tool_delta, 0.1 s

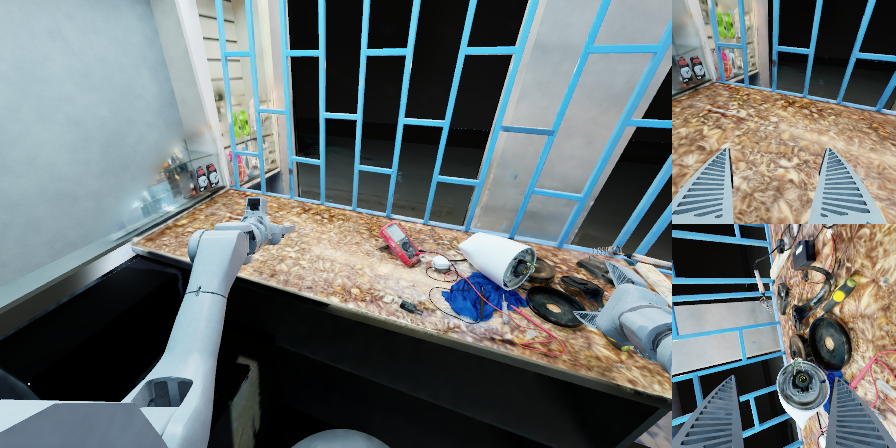R 579 427 447, 39 36 85, -31 92 -25, 119. L -198 451 753, 2 44 90, 100 -2 -1, 119. Base. Camera 614, 0 50 87, 100 0 0

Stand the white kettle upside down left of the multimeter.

R500500500500500500500 L500500500 B510498509
